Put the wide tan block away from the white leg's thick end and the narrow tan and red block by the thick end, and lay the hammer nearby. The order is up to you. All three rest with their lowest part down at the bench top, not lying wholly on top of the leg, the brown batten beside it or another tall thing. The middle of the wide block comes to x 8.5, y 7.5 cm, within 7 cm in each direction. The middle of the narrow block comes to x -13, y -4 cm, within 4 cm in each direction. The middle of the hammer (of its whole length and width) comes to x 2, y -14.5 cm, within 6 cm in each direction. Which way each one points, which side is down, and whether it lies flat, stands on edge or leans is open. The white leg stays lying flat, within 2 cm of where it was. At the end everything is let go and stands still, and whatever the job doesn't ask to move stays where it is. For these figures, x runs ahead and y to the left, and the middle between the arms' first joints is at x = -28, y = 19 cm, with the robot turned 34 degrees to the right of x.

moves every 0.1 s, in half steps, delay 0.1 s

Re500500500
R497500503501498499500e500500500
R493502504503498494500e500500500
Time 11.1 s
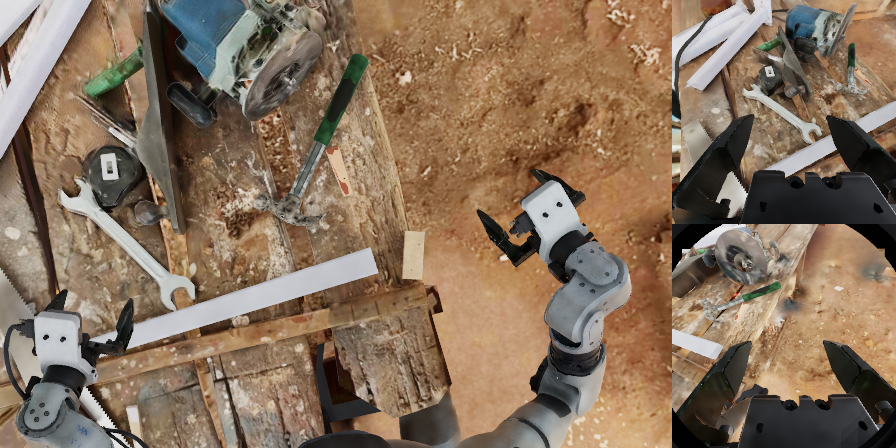C586 R553754286449557564581506559082e574750222 L422757252515556582599495486082e435754186

R487502507504494493500e500498500
R480500508506492492500e501498501
R477498511510490490500e501496501
R473496512513488488500e503496500
R469494513514486486500e503494503
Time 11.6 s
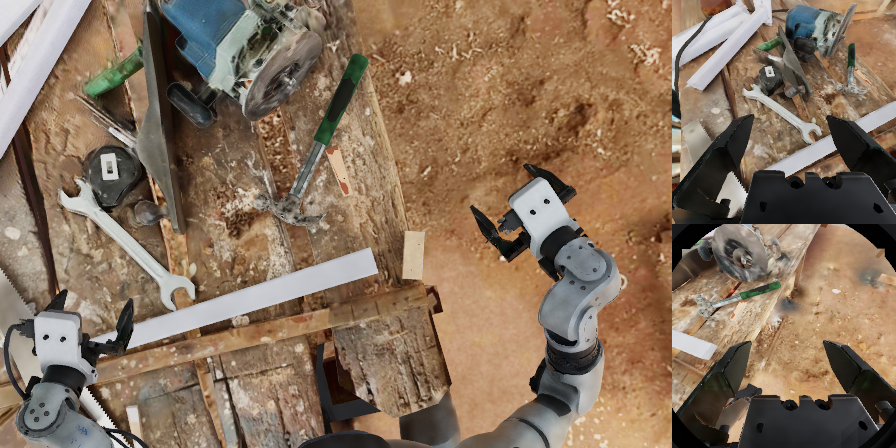C586 R550755288450557565579498562082e574750223 L422757252515556581599495486082e435754186

R463496513516486488500e503494503
R456494514517486489500e503494503
R449492513519484491500e503492503
R445492511520484492500e503492503
R439490508520484495500e503492503
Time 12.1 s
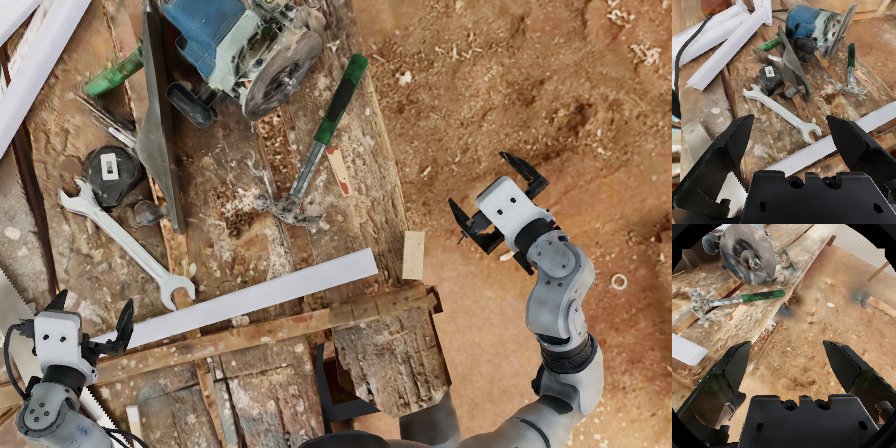C586 R541756291449554567572483567082e575749223 L422757252515556581599495486082e435754186

R435488507521484499500e503492503
R432486501521486502500e503492503
R429484498521486505500e503494503
R429486493517488509500e503492503
R431486488515490513500e503492503
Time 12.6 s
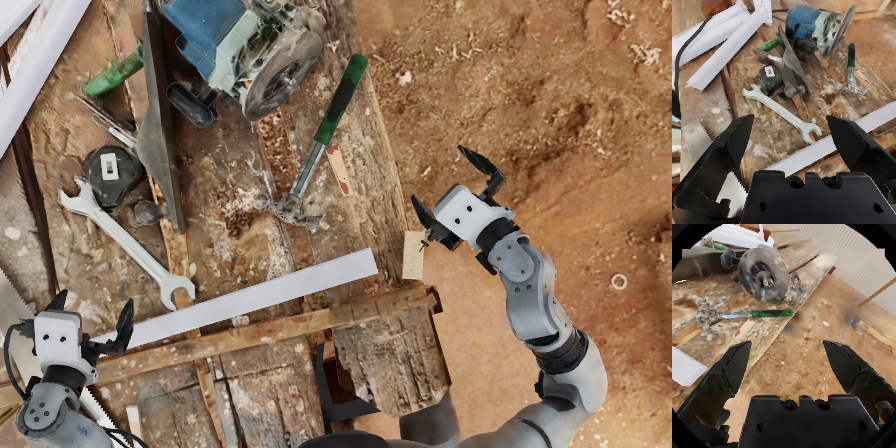C586 R528754291443544570566473570082e575747223 L422757252515556581599495486082e435754186

R433486484512492516500e503492503
R435488481509496519500e503492503
R443492477505500520500e503492503
R448492475502504523500e503494503
R455496473498508524500e503494503
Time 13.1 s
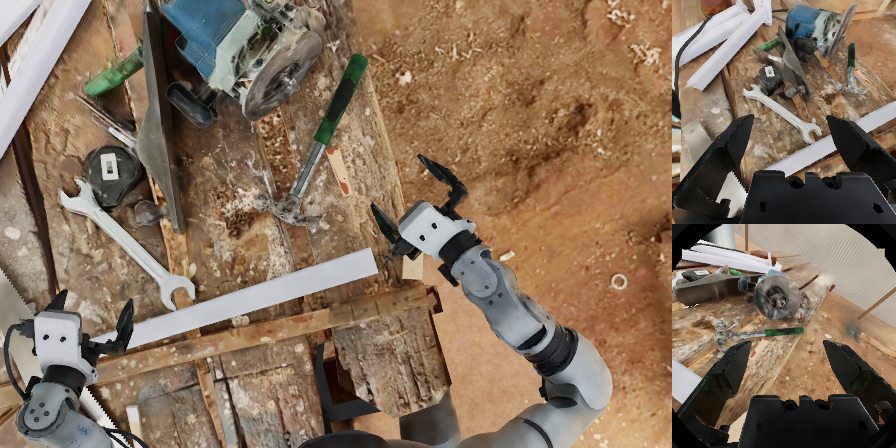C586 R515753287438532572569477569082e576746223 L422757252515556581599495486082e435754186

R464502474492510524500e503492503
R474508472488514522500e504492502
R484514474484518521500e503494503
R491518473480520516500e503494503
R499526473476524515500e503494503
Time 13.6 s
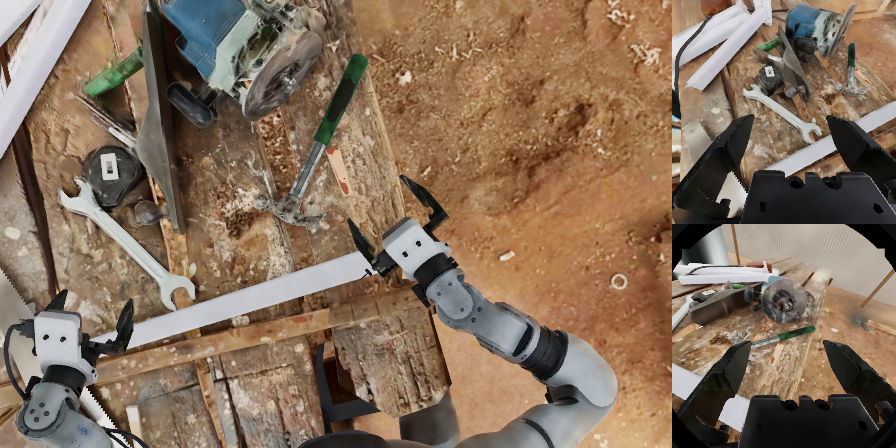C586 R511757282444531576579494561082e577745223 L422757252515556581599495486082e435754186

R506532472474526511500e503494503
R512536469472526508500e503494500
R519540468470526503500e503494500
R523540467470528501500e503494500
R528544465470528498500e501494501
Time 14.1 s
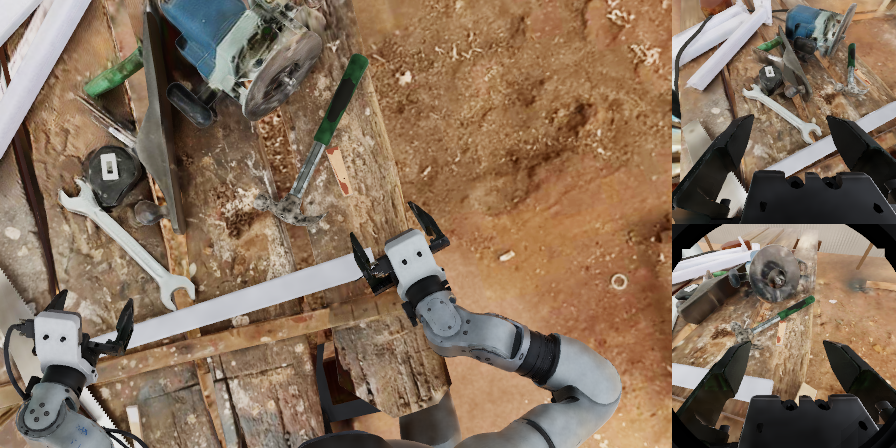C586 R515766276459546579590508542082e577744223 L422757251515556581599495486082e435754186

R528544463470526495500e501494501
R531540463470524492500e501496501
R531536463472522491500e501496501
R529532464475520491500e501496501
R526528467479516490500e501496501
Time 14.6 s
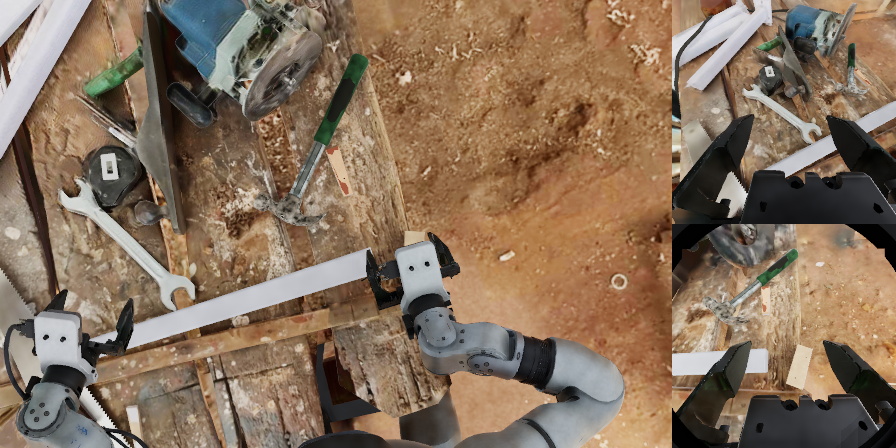C586 R523776269477564573597508523082e578743223 L422757251515556581599495486082e435754186

R522522471482514490500e501496501
R519516476485510493500e501498501
R515512481487508495500e501498499
R510506488492506497500e501498499
R504502493e500498500
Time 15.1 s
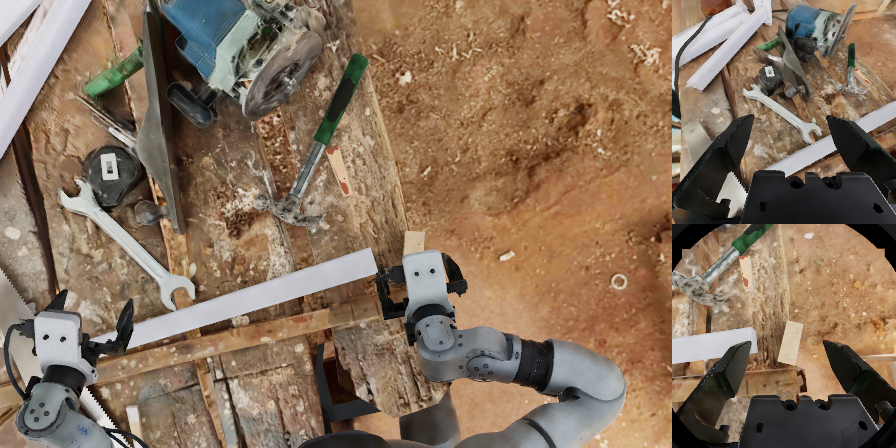C586 R527780264487573567599504514082e578743223 L422757251515556581599495486082e435754186

hold
hold
R499496501
R499496501
hold
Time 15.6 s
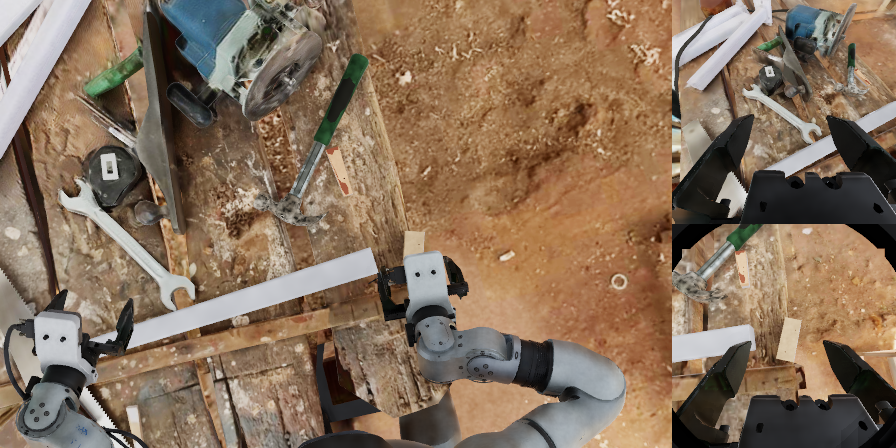C586 R527781263488574566599504514082e578743223 L422757252515556581599495486082e435754186

hold
hold
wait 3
R503522506500500500473
R507546510500500500473
R509558516501500499485
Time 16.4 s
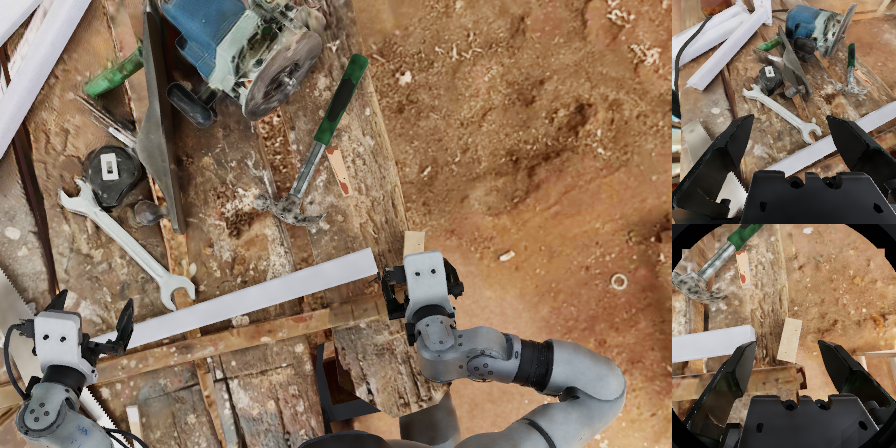C586 R528783264487574566599505513057e578743223 L422757252515556581599495486082e435754186

R507556516
R502546514
R503540511
R501528507
R501522504
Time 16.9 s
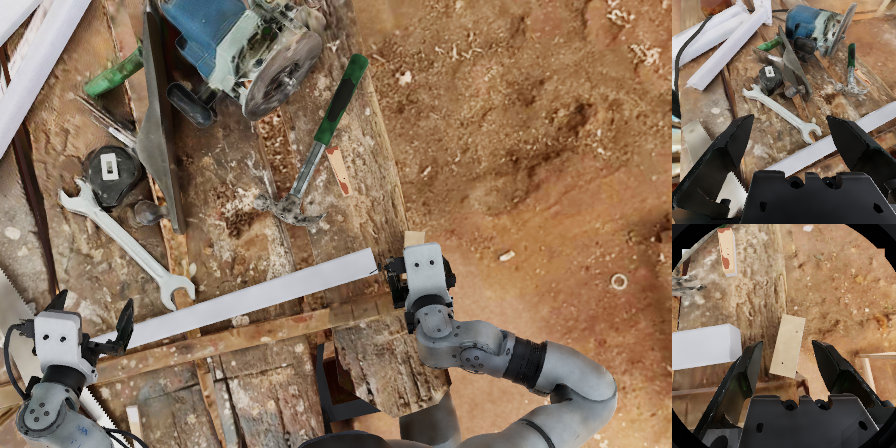C586 R528792267488573567599504514056e577747221 L422757251515556581599495486082e435754186

R500514500499500499460
R500508500500500500460
R499506499500500500460
R499504499500500500473
R500504497500500500473
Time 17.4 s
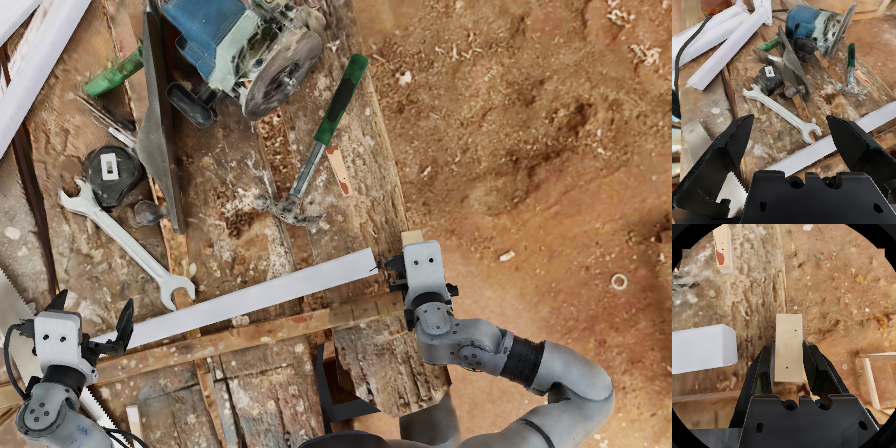C586 R528794268488574567599504513028e576747221 L422757251515556581599495486082e435754186

R500504497500500500473
R500486497
R500466497
R497440497
R496424498
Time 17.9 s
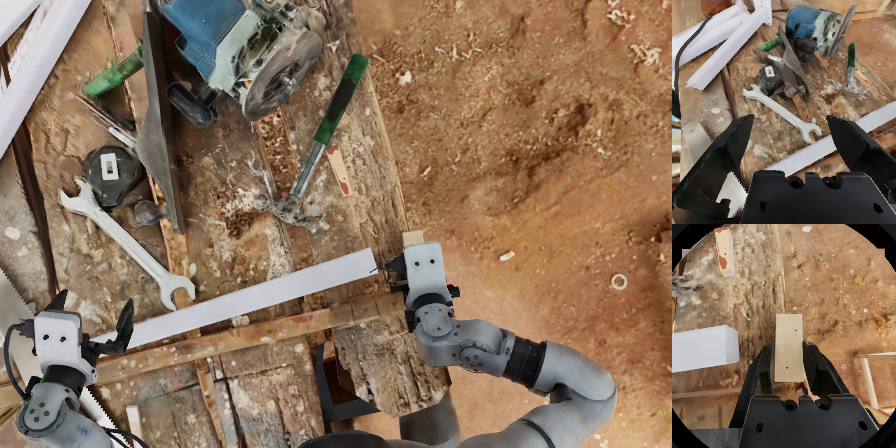C586 R529789268488573567599504513028e577746222 L422757251515556581599495486082e435754186

R496448498
R496476496
R499496499
hold
hold
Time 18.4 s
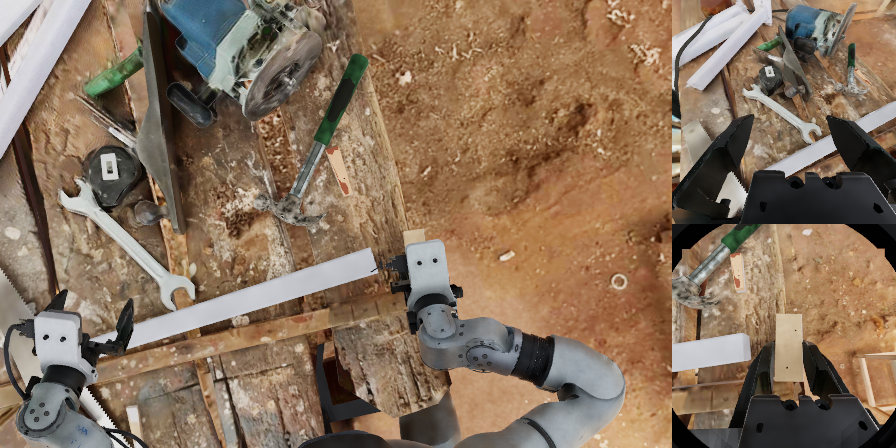C586 R528783267487573567599505514028e578743224 L422757252515556581599495486082e435754186

hold
hold
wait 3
R477498502500496500490
R455500507500492500490
R433504508499488499490
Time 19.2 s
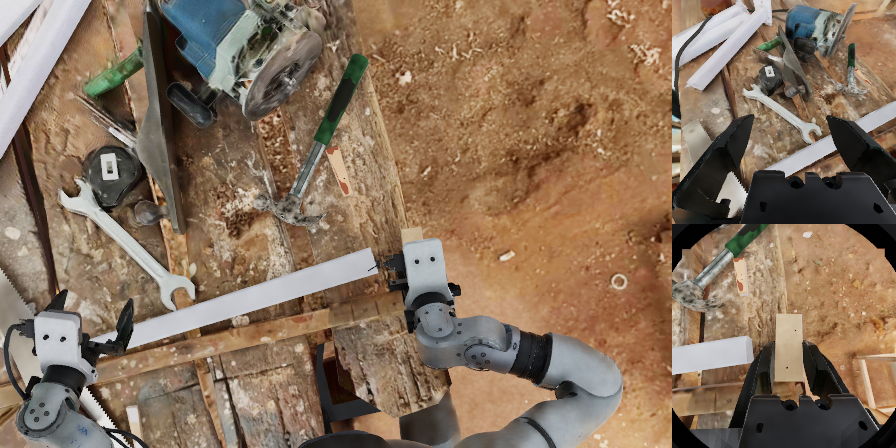C586 R524781269485572568598506516028e575744226 L422757251515556581599495486082e435754186

R429510507496486496490
R445510503496488496490
R446512504496488496490
R438510507497488497490
R425508508499486499490
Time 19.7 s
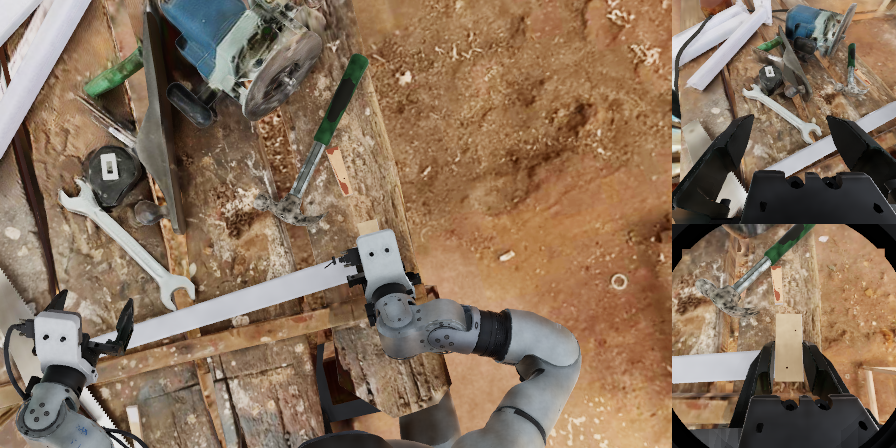C586 R508781271478573565596505526028e563748234 L422757251515556581599495486082e435754186

R426508509499486496490
R425508511499486496490
R425506514500486497490e432508515
R425508514500486497490e432506510
R423502518501486499490
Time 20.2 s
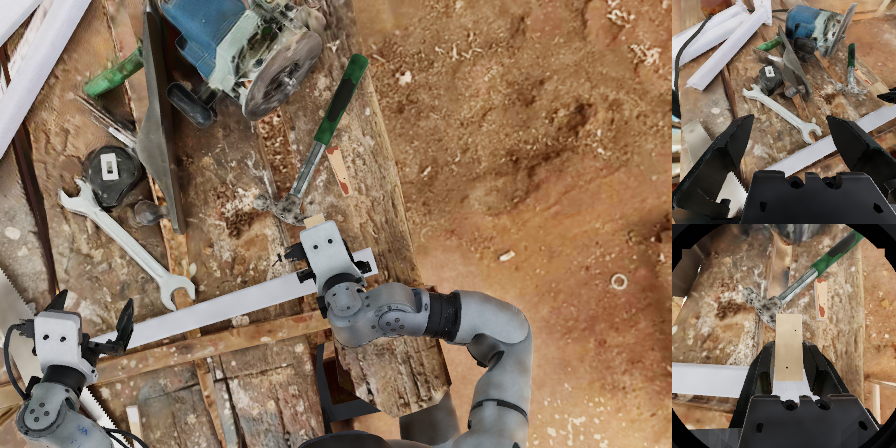C586 R490783272471574561593505538028e548748240 L422757251515556581599495486082e435754186

R426500521503486497490
R425504516501486499490
R423506515500484497490
R423504515501486499490e426482498
R423510515503486497490e425478491
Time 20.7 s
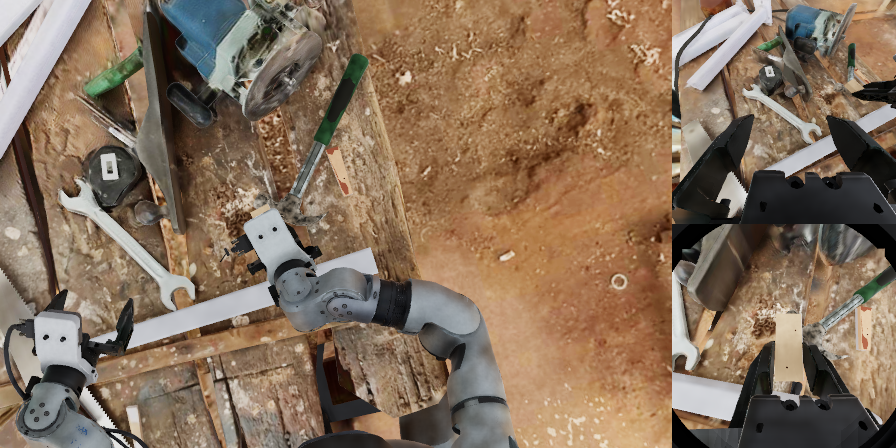C586 R472782275464574557588505548028e533745241 L422757251515556581599495486082e435754186

R430512517503488497490
R440510518503488497490
R469512511502492496490
R486522508
R490528504
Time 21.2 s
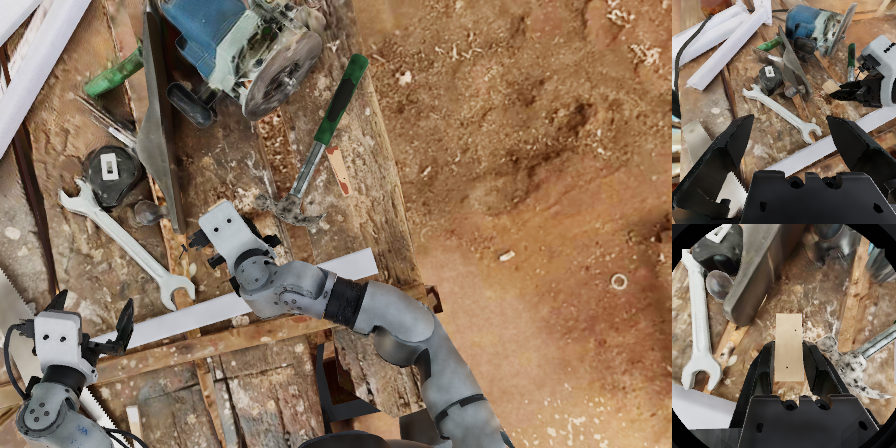C586 R461786278461575554584505554028e521741239 L422757251515556581599495486082e435754186

R486526502
R489520503506496500490
R493514504506496500490
R493512501
R493516498
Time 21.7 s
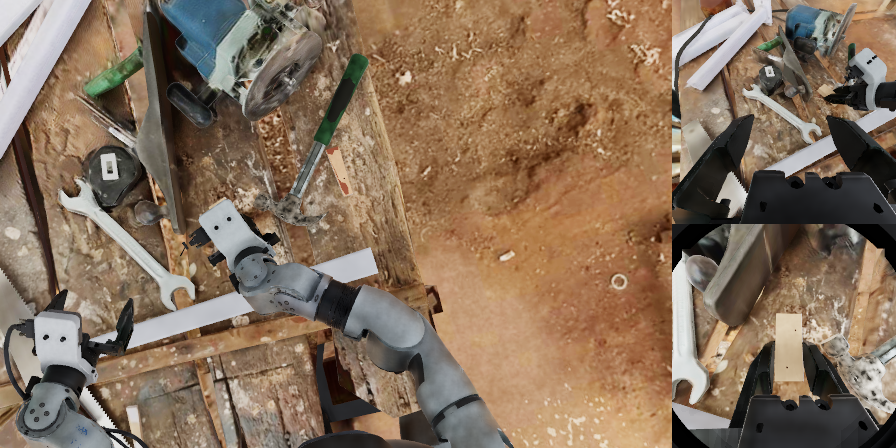C586 R460791278461574554584505554028e518741238 L422757251515556581599495486082e435754186

R493516498
R496516498
R496512498
R496506498504498499514
R496502498503498497511
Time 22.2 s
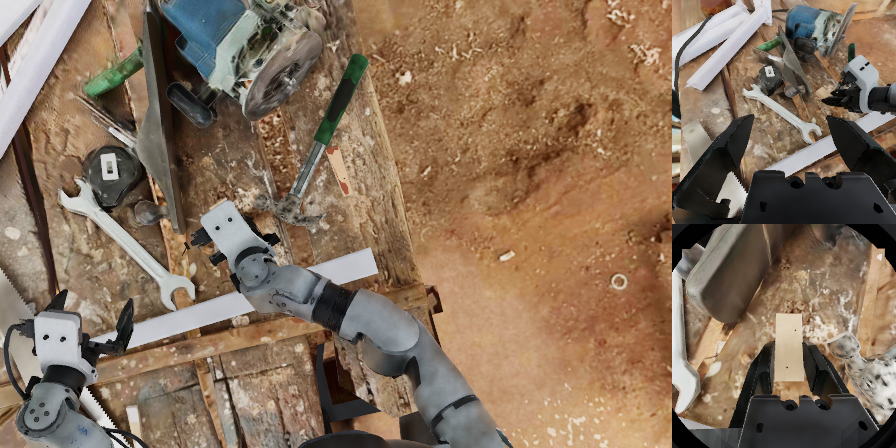C586 R460794278460574555584505554029e517742236 L422757251515556581599495486082e435754186

R496502496503496497509
R499502496
R496502493
R497502494
hold
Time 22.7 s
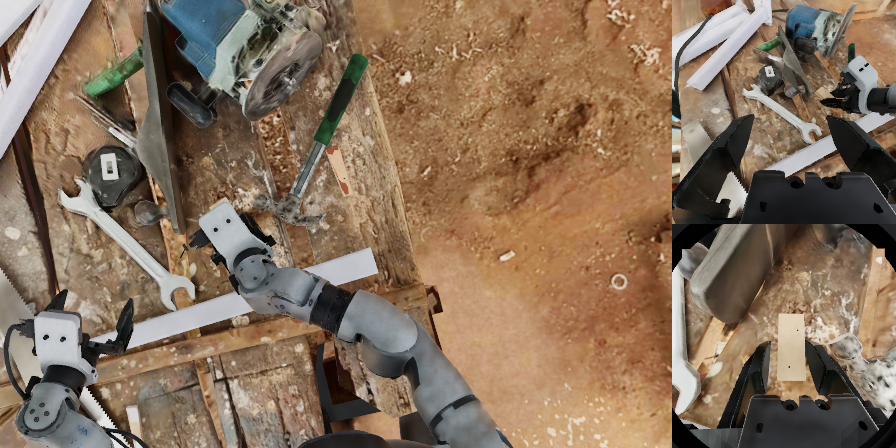C586 R459794278460574555583504555037e517742236 L422757251515556581599495486082e435754186

hold
hold
hold
R507470490
R515440483
R540420493498506504506
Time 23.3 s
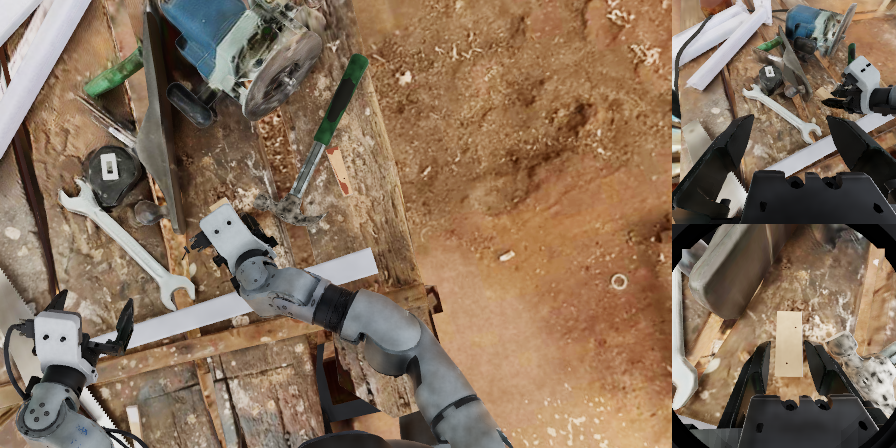C586 R461790277462574555583501555037e521743238 L422757251515556581599495486082e435754186

R565420504497512506506
R576444519497516506500
R563466523498512507500
R560482528500512506500
R542486524500510506500
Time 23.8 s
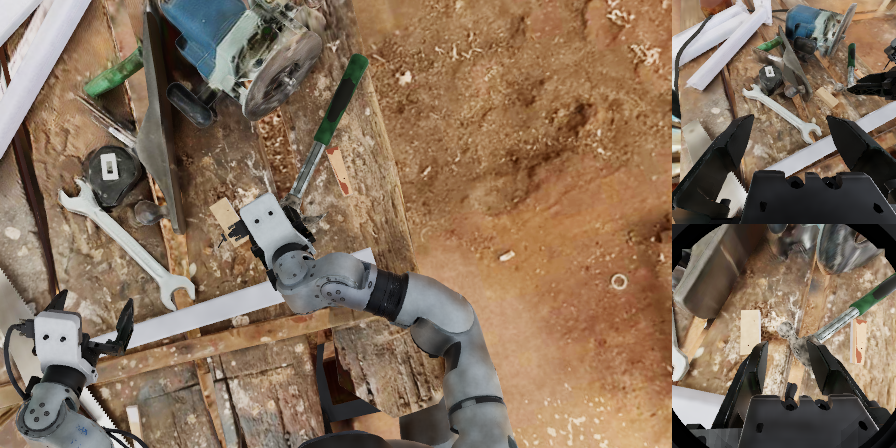C586 R478782282468575558588502547043e535744242 L422757251515556581599495486082e435754186

R543484525500512506500e530512497
R553486530500514506500e534512495
R568484543504516504500
R550482538504512504500
R537484528503510506500
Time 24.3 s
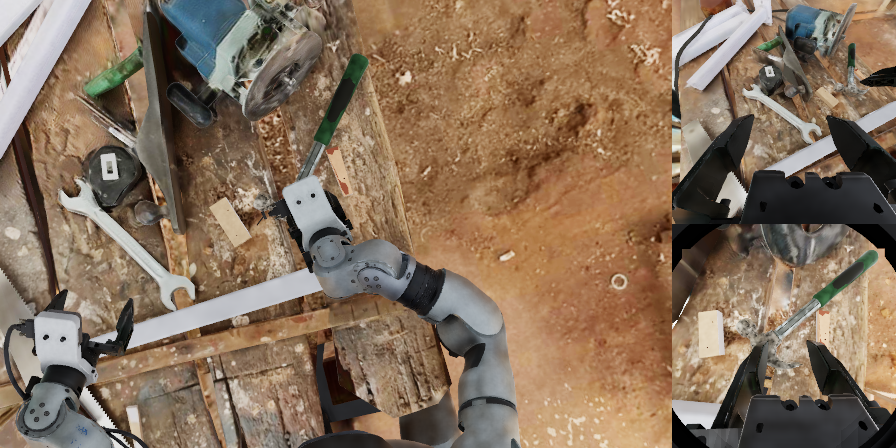C586 R491782287473575560592502539043e543746242 L422757251515556581599495486082e435754186

R533486523503510506500
R533488523501510504500
R526486522501508504500
R524488519501506504500
R521490516501506504500e509506495
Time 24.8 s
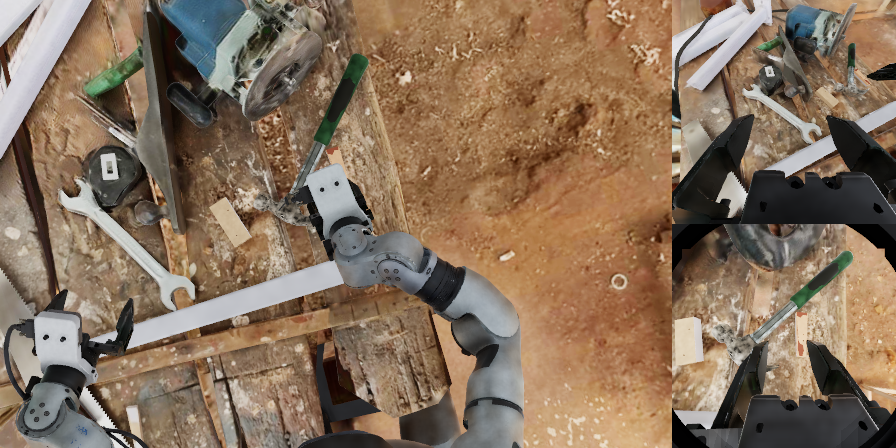C586 R498782291475575562594502534043e547746242 L422757251515556581599495486082e435754186

R517490515501506504500e506508494
R517486517504506504500
R518486519503506503500
R519488517503506503500
R512488513503506503500
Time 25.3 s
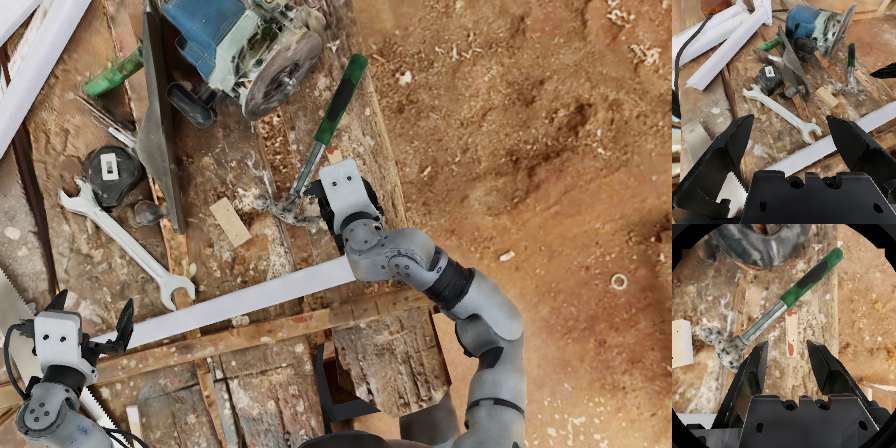C586 R501782292476575562594503533043e549746241 L422757251515556581599495486082e435754186

R508488512503506503500
R504488510
R503488509
R503490509
R501490507
R501490507
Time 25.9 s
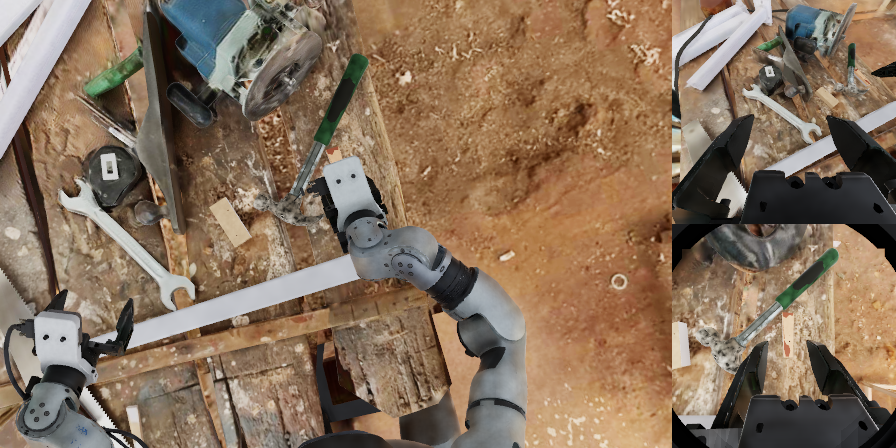C586 R502781293477575562595504531043e549746241 L422757251515556581599495486082e435754186

R501494504
R500496503
R499496501
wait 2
R496520510
R495544518
R499558523
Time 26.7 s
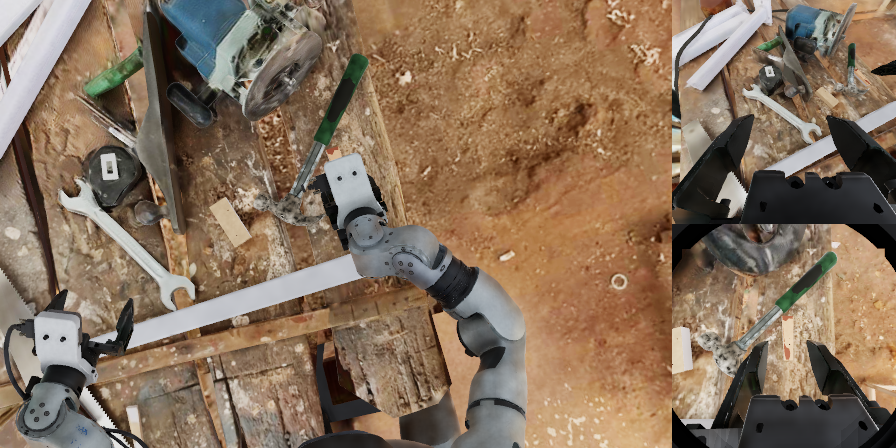C586 R501783295476574563595505530043e548746241 L422757251515556581599495486082e435754186

R499556520
R498546516
R498538513
R500528508
R500522506
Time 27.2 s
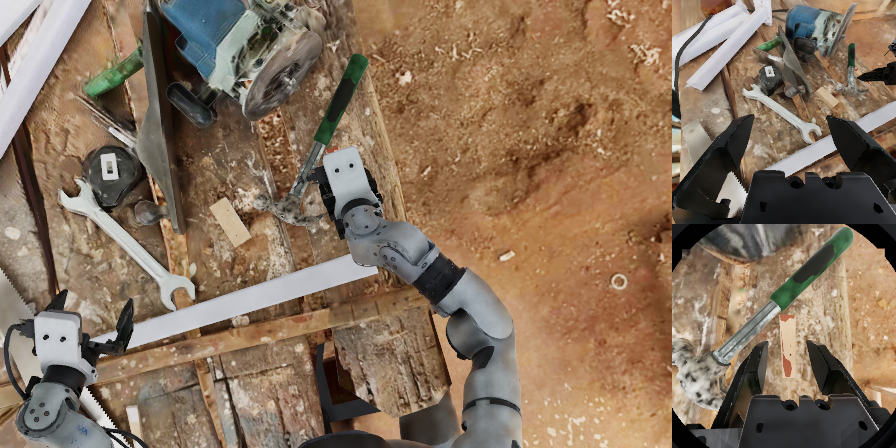C586 R501793298477574563595505530043e545747241 L422757251515556581599495486082e435754186

R499514501501498499460
R499508499501498499460
R499506496500496497472
R500506497500498497484
R500506497500498497484
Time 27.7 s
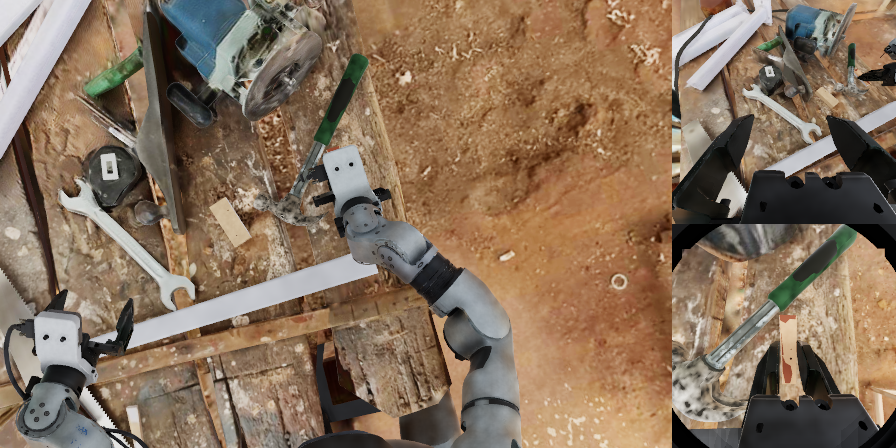C586 R501793298476573564595505530017e545748241 L422757251515556581599495486082e435754186

R500506497500498497484
R500488497
R500470497
R499442496
R494422500
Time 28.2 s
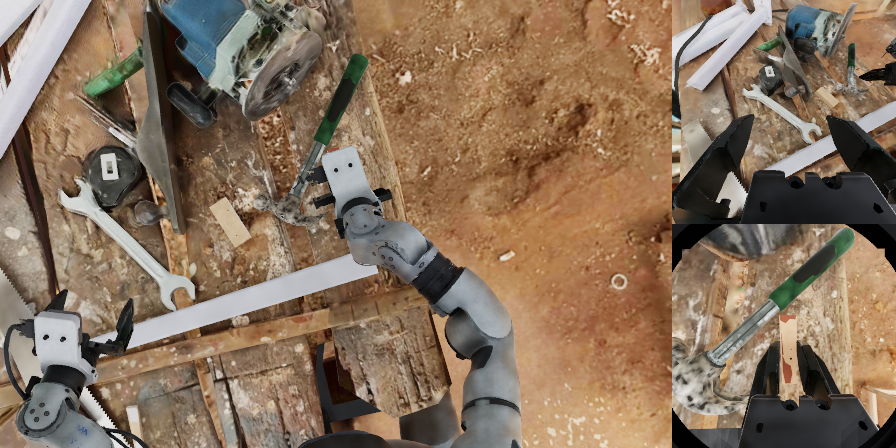C586 R501790298477574564595503531017e545747242 L422757251515556581599495486082e435754186

R496444498
R494474497
R499492499
R499494501
R497494500
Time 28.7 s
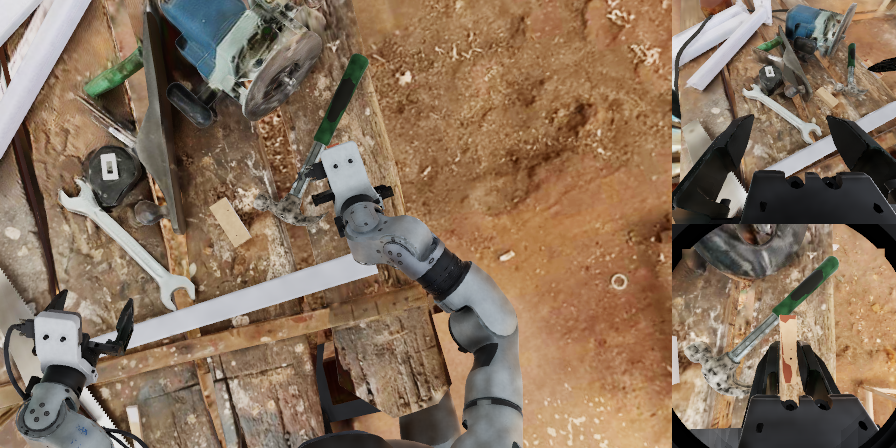C586 R501783298477574563595503531017e546744243 L422757251515556581599495486082e435754186

R499494501
R499494501
R499496501
hold
hold
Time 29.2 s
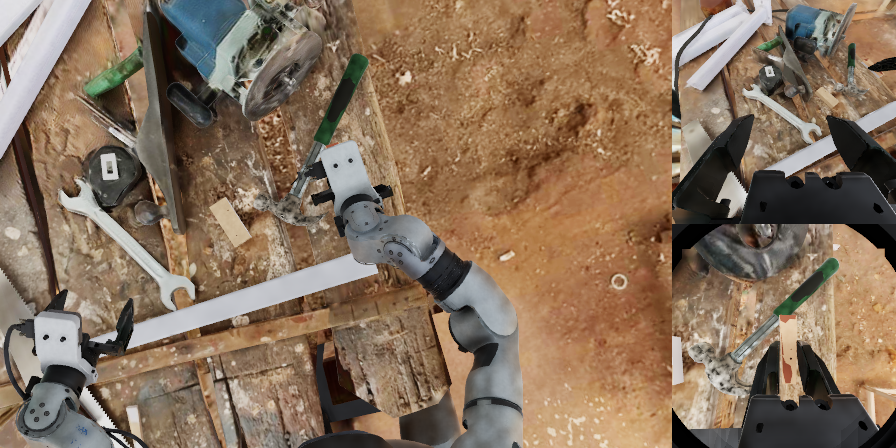C586 R500783298476574563595504531017e548745242 L422757251515556581599495486082e435754186

hold
R513500482500496500490
R526500461500490500490
R535500441500484500490
R534496432499480501490
R524494444500484503490
R524494444500484503490
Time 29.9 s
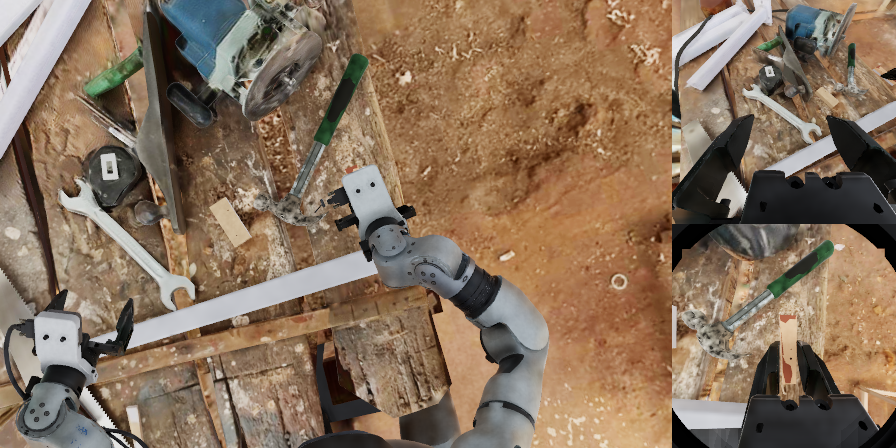C586 R509783288472574561592503539017e559747237 L422757251515556581599495486082e435754186

R530498439500482503490
R539500430499482501490
R534502429500480503490
R533506433500482503490
R528506446503484503490
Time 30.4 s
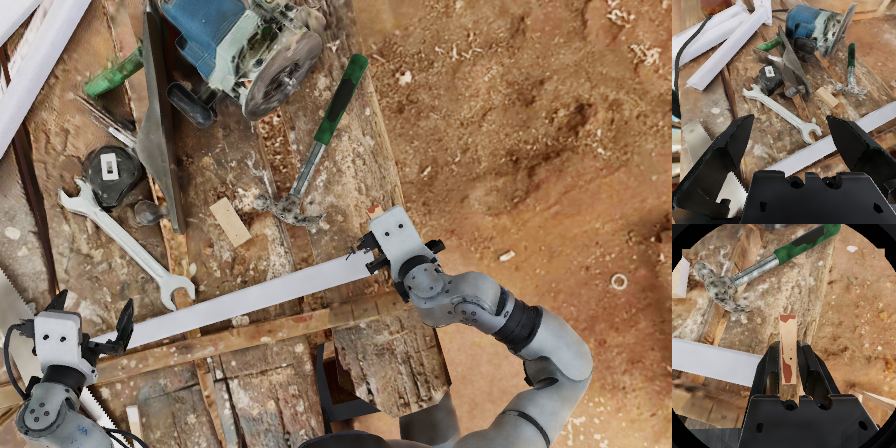C586 R517784273464575555586504551017e571747229 L422757251515556581599495486082e435754186

R518516469503490503490
R509528486
R509534495
R507536493
R509528495
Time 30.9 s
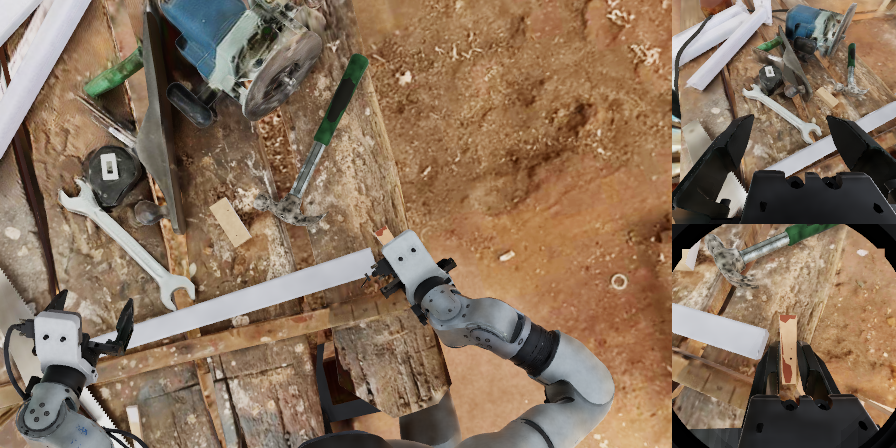C586 R519788269459573555583504555017e576747223 L422757251515556581599495486082e435754186

R507524496
R507524496
R506528494
R506528494
R506526494
